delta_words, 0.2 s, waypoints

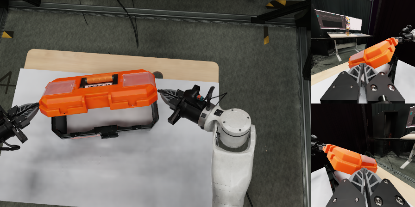R 16 829 286, -80 28 52, 58 18 79, 0. L -362 829 244, 71 29 65, 69 -11 -71, 0. Camera 1053, 0 96 29, 100 0 0

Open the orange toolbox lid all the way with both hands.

R left 12 up 25 away 24 tipnear 6 ccw 2 tipleft 1 L right 5 up 24 away 26 tipnear 6 tipright 2
